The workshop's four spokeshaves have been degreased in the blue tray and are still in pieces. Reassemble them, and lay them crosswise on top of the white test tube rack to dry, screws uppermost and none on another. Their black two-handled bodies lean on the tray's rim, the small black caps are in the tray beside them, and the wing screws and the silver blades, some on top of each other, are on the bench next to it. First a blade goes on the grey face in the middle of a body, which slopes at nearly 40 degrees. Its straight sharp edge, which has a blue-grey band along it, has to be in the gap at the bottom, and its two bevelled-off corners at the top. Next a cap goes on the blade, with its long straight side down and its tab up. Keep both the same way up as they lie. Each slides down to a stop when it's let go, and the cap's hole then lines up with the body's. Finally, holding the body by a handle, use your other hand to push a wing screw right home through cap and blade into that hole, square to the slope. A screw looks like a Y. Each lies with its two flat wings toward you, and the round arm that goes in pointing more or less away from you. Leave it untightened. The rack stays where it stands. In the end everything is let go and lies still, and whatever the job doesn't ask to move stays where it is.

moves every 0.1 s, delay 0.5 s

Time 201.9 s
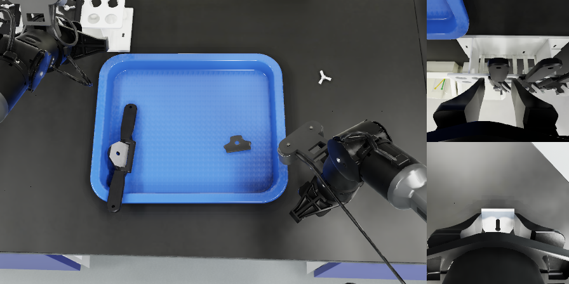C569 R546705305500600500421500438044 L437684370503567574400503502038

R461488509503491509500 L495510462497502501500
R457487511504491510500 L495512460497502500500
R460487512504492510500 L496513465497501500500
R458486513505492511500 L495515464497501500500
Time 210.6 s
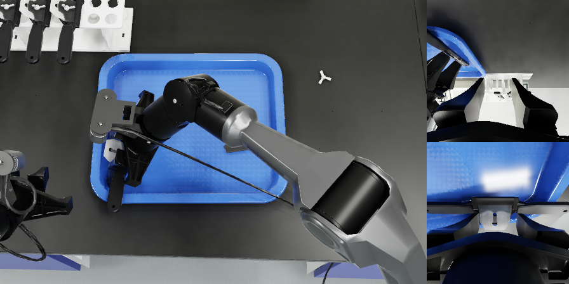C569 R460702323442581495492487401053 L431685309510568573401503511038

R530502514498524493500
R530502515498524493500
R531503515498524492500
R532504515498523492500
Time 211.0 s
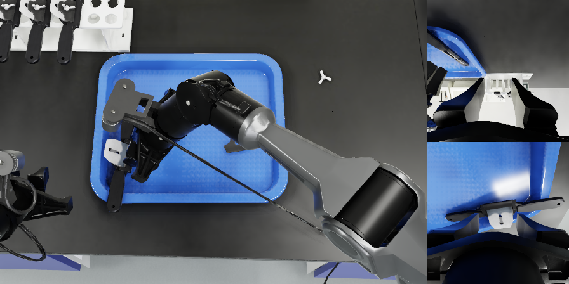C569 R469699323449586501470484406053 L431685309510568573401503511038

R533505513498523491505
R534506512497522491505
R535506511497522490500
R536507512497522490500
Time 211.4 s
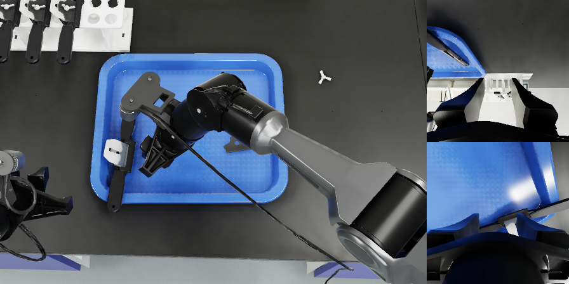C569 R478700326459591509445483418053 L431685309510568573401503511038

R536507511497522490500
R536507511497522489500
R528506509499515491500
R526505509500513492500
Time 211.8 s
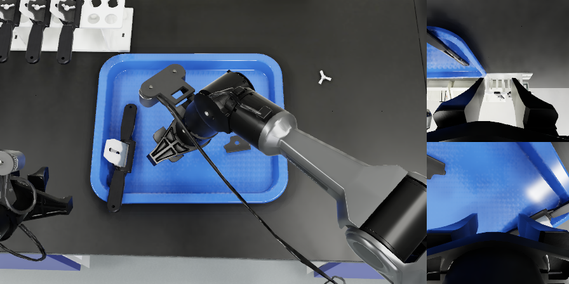C569 R486700328469594513425485436057 L431685309510568573401503511038

R524504509500511492500
R525504509500512492500
R522504508500509493500
R519504509501507494500
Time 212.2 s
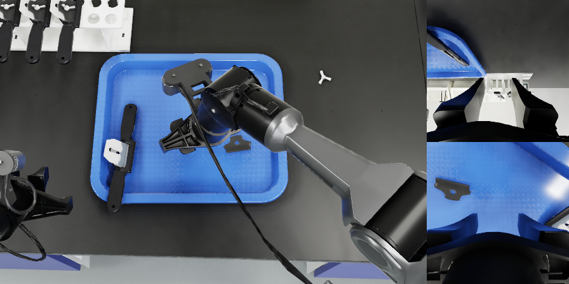C569 R495702330481597514410489457057 L431685309510568573401503511038

R518503509501506494500
R519504509501506493500
R519504509500506493500
R519504509500507493500
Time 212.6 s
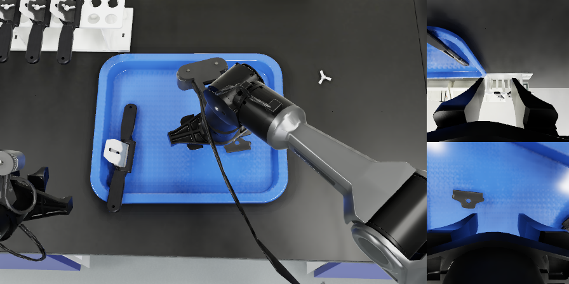C569 R500702331488598513405493470057 L431685309510568573401503511038

R517505508501505493500
R515507507501503494500
R512507507501500494500
R511507506501499495500
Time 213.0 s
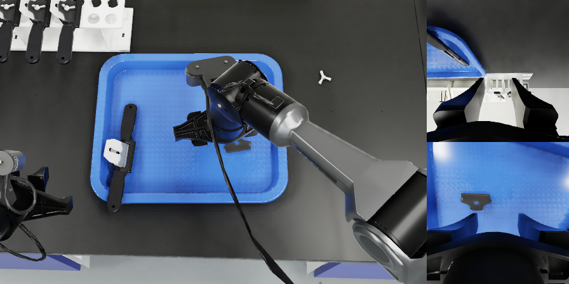C569 R502702331491599513403494477057 L431685309510568573401503511038

R511507506501499495500
R511507506501499495500
R510506505501499495500
R507505503501499496500
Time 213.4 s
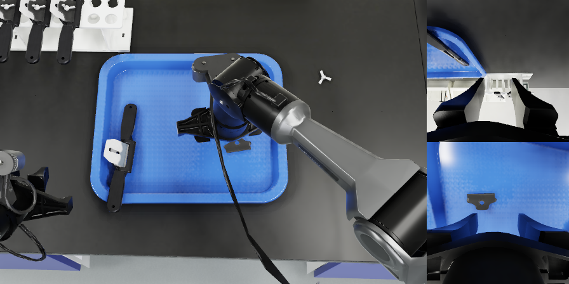C569 R505702332494599512401496483057 L431685309510568573401503511038

R504503501
R502502500
hold
R501501499
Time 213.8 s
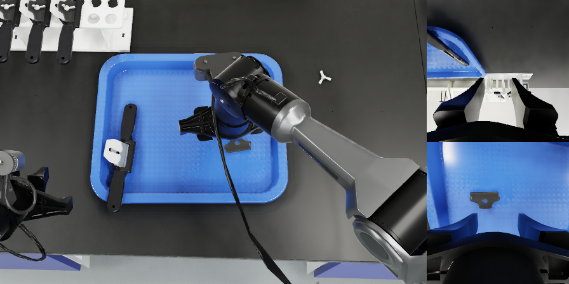C569 R506702333496599513401498483057 L431685309510568573401503511038

hold
hold
R504506495
R507510492
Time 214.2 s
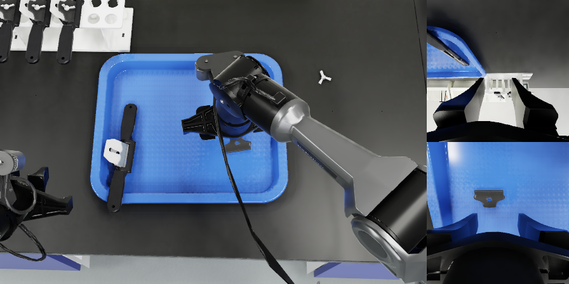C569 R507703334498599514402501483057 L431685309510568573401503511038

R506507494
R502503497502501503500
R501501499503501504500
R501501499503501503500
R500502500503501503500
R498502501502501503500
R497500502502501503500
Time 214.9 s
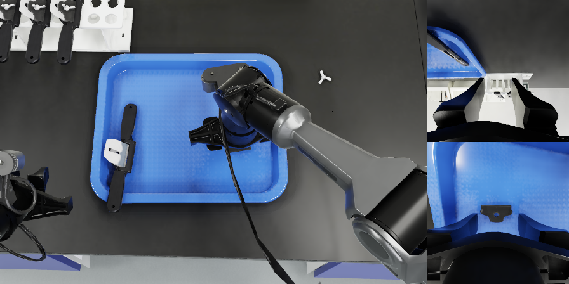C569 R511708331501599511402503482057 L431685309510568573401503511038

R496499503502501503500
R496501503502501503500
R496502503502501502500
R496503503
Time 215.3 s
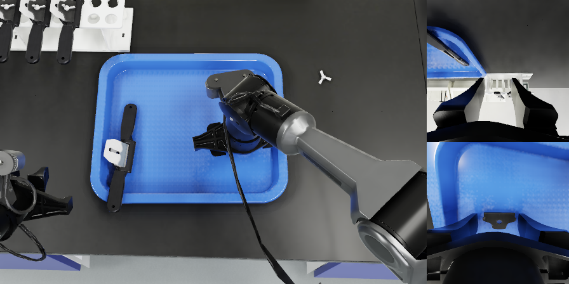C569 R512710329501599511402503482057 L431685309510568573401503511038

R497503502
R497502502
R497502501
R498502501
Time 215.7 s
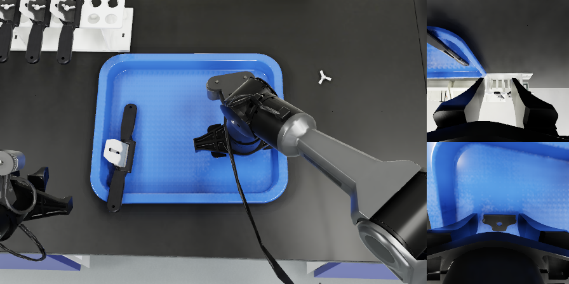C569 R512711329500599512402502482057 L431685309510568573401503511038

R498502501
R497502501
R498502501
R498502500
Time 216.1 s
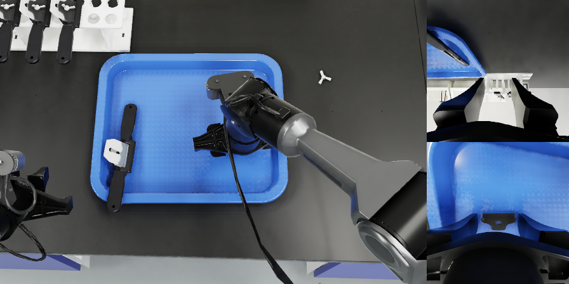C569 R512711330499599513402502483057 L431685309510568573401503511038

R498502500
R498502500
R499502500500499501481
R499502500500499501481
R499502499500499501490
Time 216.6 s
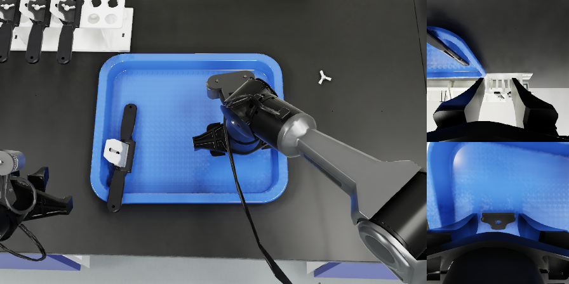C569 R512711330499599513401501484057 L431685309510568573401503511038

R499503499499500500495
R498494498499499500500
R497484498499498501500
R488480497501492504506
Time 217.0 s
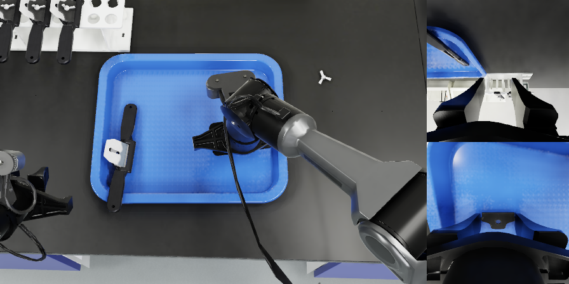C569 R511711330499599514401501483045 L431685309510568573401503511038

R479475496504486507500
R471475496506481509500
R466476498507480511500
R465479499508480513500
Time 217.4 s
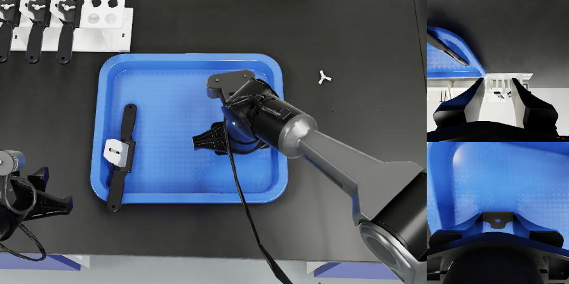C569 R511711330498599514401501483042 L431685309510568573401503511038

R465480499508480513500
R465479499508480514500
R465480498508480513500
R465479498508480514500
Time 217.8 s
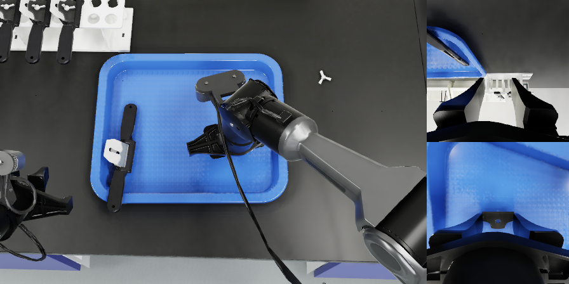C569 R507708329492599515405497469042 L431685309510568573401503511038

R464478498508480514500
R464478498508480514500
R463477499508481514500
R462477499509481515500
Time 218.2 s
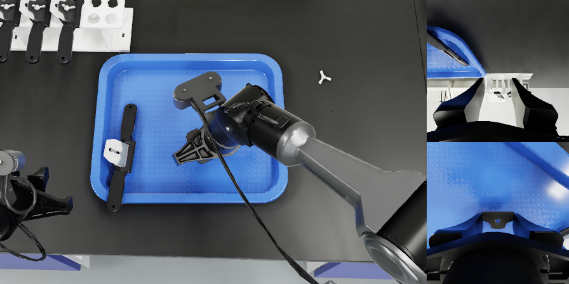C569 R497706328478596518415490448042 L431685309510568573401503511038

R461478500509481515500
R460477501508481516500
R460476501508481516500
R460475501508481516500
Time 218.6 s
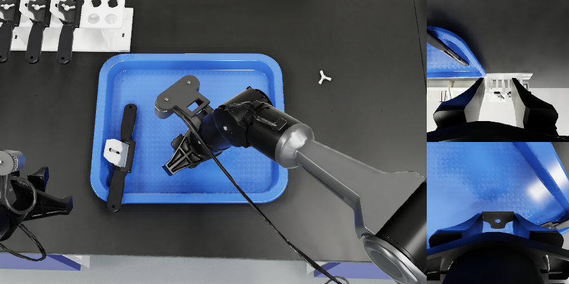C569 R489704326464592516431485429042 L431685309510568573401503511038

R462475501508482516500
R471476502505488513500
R474477501504490512500
R475478500503491511500
